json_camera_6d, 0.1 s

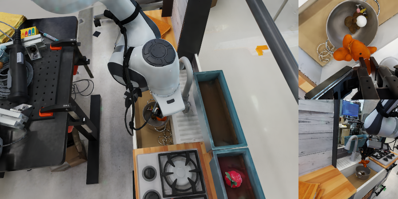R 67 31 715, 13 38 92, 46 -84 28, 14. Camera 701, -1 -45 -89
{"arm": {"position": [0.067, 0.031, 0.715], "rotation": [-0.878, -0.385, 0.285, 0.460, -0.843, 0.280], "gripper": 0.014}}

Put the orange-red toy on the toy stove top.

{"arm": {"position": [0.035, 0.012, 0.659], "rotation": [-0.890, -0.383, 0.246, 0.445, -0.844, 0.300], "gripper": 0.000}}
